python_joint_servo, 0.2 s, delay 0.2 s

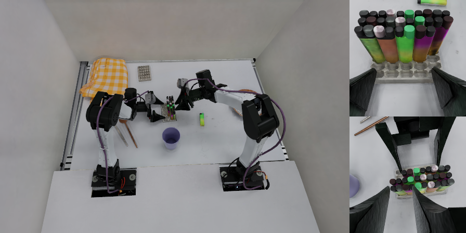R joints 25 107 70 -11 -59 -37, 330 -2 118, -6 92 -38, 99 1 -13, 33. L joints -12 122 48 45 71 28, 360 74 27, 9 -98 -16, -100 -9 0, 90. Camera -153 38 917, 47 -3 -88, -4 -100 2
right.servo_j([0.437, 1.861, 1.221, -0.196, -1.024, -0.637])
right.gripper.move(0.033)
left.servo_j([-0.208, 2.128, 0.845, 0.782, 1.237, 0.489])
left.gripper.move(0.090)

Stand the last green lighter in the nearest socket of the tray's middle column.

right.servo_j([0.402, 1.819, 1.352, -0.499, -0.866, -0.463])
right.gripper.move(0.036)
left.servo_j([-0.211, 2.135, 0.840, 0.754, 1.202, 0.499])
